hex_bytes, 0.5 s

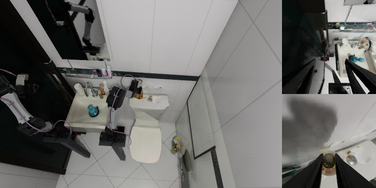R -19 1124 828, 32 62 72, 91 0 -40, 27. L -768 808 607, 5 67 74, 100 0 -6, 72. Camera 1302, 0 83 56, 100 0 0

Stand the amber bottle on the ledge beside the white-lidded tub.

7E08047E88047C9806FFF800800800800800800347
